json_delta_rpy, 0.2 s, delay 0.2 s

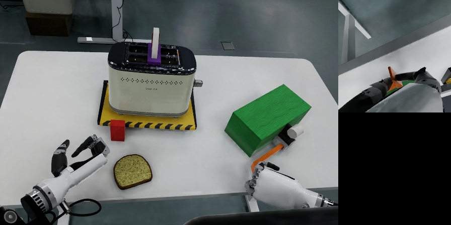R 286 -148 31, 62 -3 -78, 35 90 24, 2, tips 15 138 180, 21 163 202, 3 129 154, -17 138 147, -37 148 142. L 376 295 123, 97 13 -18, 14 -99 2, 52, tips -29 95 198, -32 179 206, -4 124 152, 14 136 145, 32 148 139. Camera -3 196 690, 62 -16 -77, -11 -99 12

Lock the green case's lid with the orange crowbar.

{"right": {"position": {"x": 0.5, "y": 0.0, "z": -2.7}, "rotation": {"roll": 0.3, "pitch": -1.9, "yaw": 0.1}, "grip": 0.00}, "left": {"grip": 0.58}}
